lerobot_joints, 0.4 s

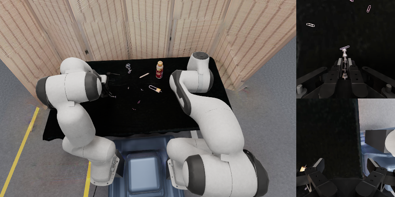R joints -1 -40 1 -154 -1 111 46, 319 -255 288, -5 -2 -100, -100 1 5, 85. L joints -11 10 22 -141 -41 139 87, 453 279 81, 1 -38 -92, -100 -3 1, 11. Camera -198 -44 1131, 51 2 -86, 4 -100 0
{"right_j1.pos": -0.7, "right_j2.pos": -39.8, "right_j3.pos": 0.6, "right_j4.pos": -154.1, "right_j5.pos": -0.7, "right_j6.pos": 111.3, "right_j7.pos": 45.6, "right_grip.pos": 100, "left_j1.pos": -11.1, "left_j2.pos": 9.7, "left_j3.pos": 21.9, "left_j4.pos": -141.1, "left_j5.pos": -40.7, "left_j6.pos": 138.6, "left_j7.pos": 87.1, "left_grip.pos": 13}

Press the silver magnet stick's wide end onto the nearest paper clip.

{"right_j1.pos": -0.7, "right_j2.pos": -39.8, "right_j3.pos": 0.6, "right_j4.pos": -154.1, "right_j5.pos": -0.7, "right_j6.pos": 111.3, "right_j7.pos": 45.6, "right_grip.pos": 100, "left_j1.pos": 1.8, "left_j2.pos": 25.0, "left_j3.pos": 19.9, "left_j4.pos": -127.9, "left_j5.pos": -56.0, "left_j6.pos": 115.9, "left_j7.pos": 107.8, "left_grip.pos": 0}
